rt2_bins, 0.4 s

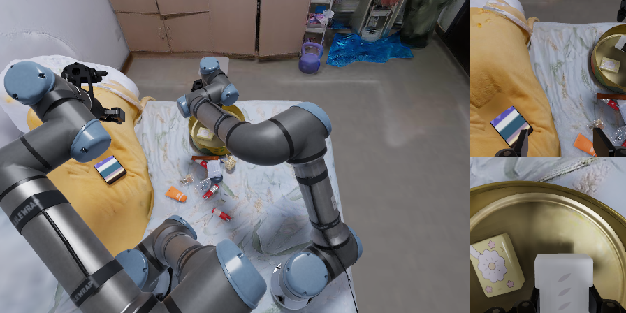R 719 44 113, 10 -2 -99, 82 -56 9, 46. L 372 323 467, 48 3 -88, 4 -100 -1, 65. Camera -133 -48 1048, 55 0 -83, 1 -100 0

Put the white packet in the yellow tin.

0 129 127 114 128 128 128 238 128 128 128 128 128 128 65
